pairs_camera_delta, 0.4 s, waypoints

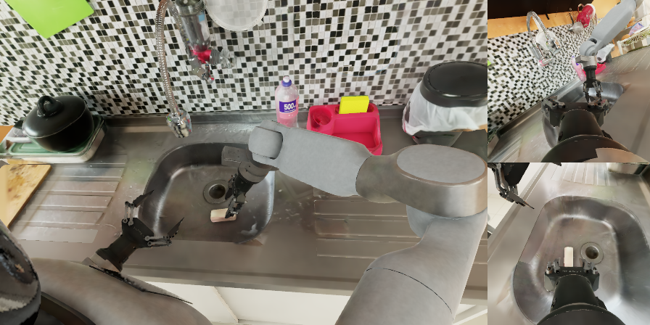R -52 133 869, -38 60 71, -4 -77 63, 61. L -188 104 738, 58 -61 55, 75 65 -7, 102. Camera 704, -13 -62 -78

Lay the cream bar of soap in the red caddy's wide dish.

R: position x=-15 y=+28 z=+29 grip=-2 | L: position x=+0 y=+0 z=+0 grip=-1
